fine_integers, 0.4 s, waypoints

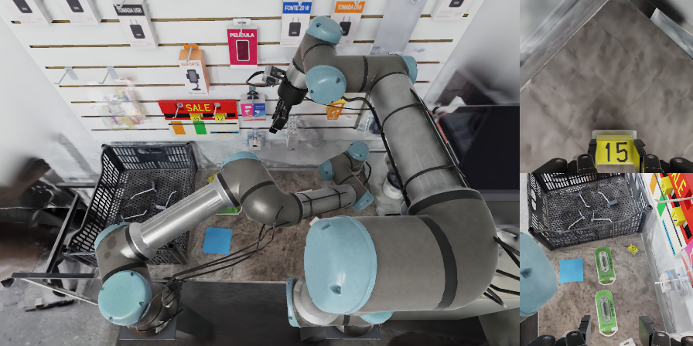R 469 -75 535, 1 32 -95, 98 -18 -5, 52. L 530 -410 39, 5 -5 -100, -73 -68 0, 38. Camera -128 -32 1162, 55 0 -83, 0 -100 0
46920,-7526,53494,-22149,-18394,-3089,5189,53022,-41043,3865,28566,-12360,957,3805

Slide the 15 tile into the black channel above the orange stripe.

46911,-7519,53512,-22150,-18387,-3091,5180,53000,-41133,6722,28569,-12368,965,43
